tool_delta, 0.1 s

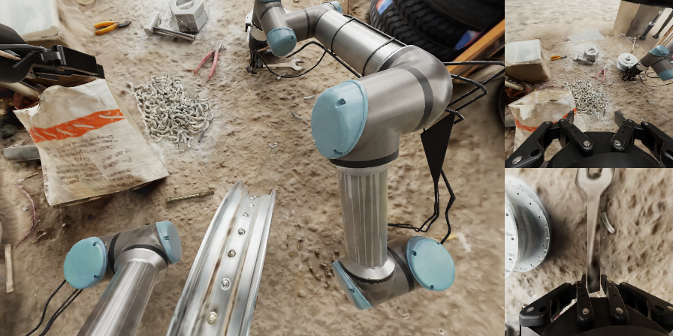R -14 691 642, -17 98 6, 15 9 -99, 34. L -344 308 280, 1 87 50, 100 -1 1, 88. Camera 734, -3 96 27, 100 3 0

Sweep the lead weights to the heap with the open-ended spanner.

R523482516498498490466
